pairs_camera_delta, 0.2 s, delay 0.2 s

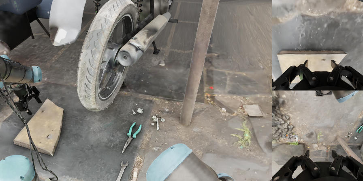R 529 13 780, 13 38 92, -97 -15 20, 87. L -547 99 1247, 31 78 54, 23 -61 75, 88. Camera 928, 0 -78 -63

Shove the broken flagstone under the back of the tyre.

R: grip=+1 | L: position x=-51 y=+51 z=-34 rotation rx=+1.8 ry=-4.2 rz=+4.9 grip=-1
